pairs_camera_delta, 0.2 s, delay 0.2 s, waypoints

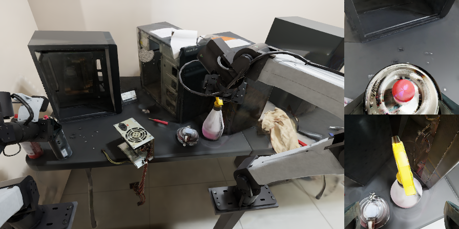R 167 -73 605, 15 8 99, 96 23 -16, 79. L -405 42 588, -2 -4 100, 100 4 2, 52. Camera 566, 7 -78 -62

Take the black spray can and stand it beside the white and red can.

R: position x=+4 y=-1 z=+0 rotation rx=+0.2 ry=+1.6 rz=-0.3 grip=+1 | L: position x=-5 y=-2 z=+0 rotation rx=+1.0 ry=-1.6 rz=+0.5 grip=-41
